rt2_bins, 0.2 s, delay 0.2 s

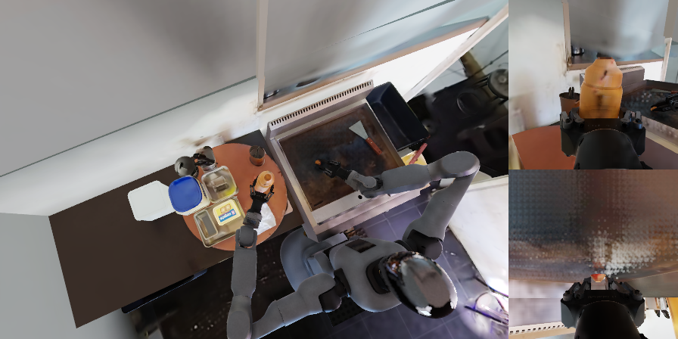R 510 -86 15, 77 43 -47, -48 88 0, 30. L 525 224 121, 74 -65 -17, -66 -75 0, 75. Camera 321 371 1345, 21 -9 -97, -40 -92 0

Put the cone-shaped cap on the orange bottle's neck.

0 128 161 154 128 129 174 255 128 128 128 128 128 128 167
